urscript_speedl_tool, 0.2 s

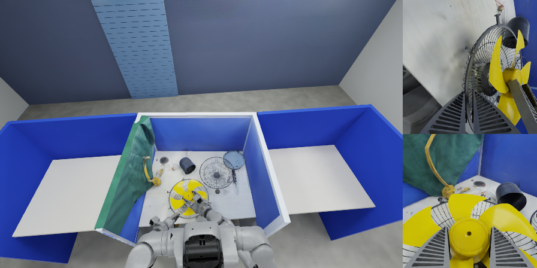R -120 1259 453, -55 55 62, 75 0 67, 73. L -195 1297 336, 34 72 60, 36 -69 62, 10. Camera 1421, -2 77 63, 100 3 0

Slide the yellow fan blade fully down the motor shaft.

speedl(in_tool([-0.017, 0.000, 0.011, 0.00, 0.00, 0.00]), a=5) # right
rq_move(115) # right
speedl(in_tool([0.000, 0.000, 0.000, 0.00, 0.00, 0.00]), a=5) # left
rq_move(248) # left
